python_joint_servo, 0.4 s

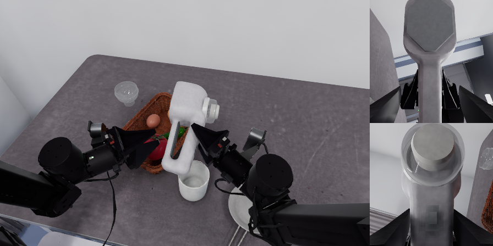R joints 35 89 24 76 -20 79, 303 -28 226, 59 80 15, 27 -2 -96, 44. L joints -24 86 15 84 33 -83, 275 66 216, 51 -84 16, -27 2 96, 59. Camera -24 -58 631, 65 11 -75, 17 -99 0
right.servo_j([0.613, 1.557, 0.421, 1.319, -0.347, 1.387])
right.gripper.move(0.044)
left.servo_j([-0.423, 1.497, 0.259, 1.474, 0.579, -1.447])
left.gripper.move(0.059)

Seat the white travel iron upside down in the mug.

right.servo_j([0.612, 1.556, 0.424, 1.326, -0.350, 1.387])
right.gripper.move(0.000)
left.servo_j([-0.443, 1.508, 0.284, 1.455, 0.562, -1.441])
left.gripper.move(0.058)
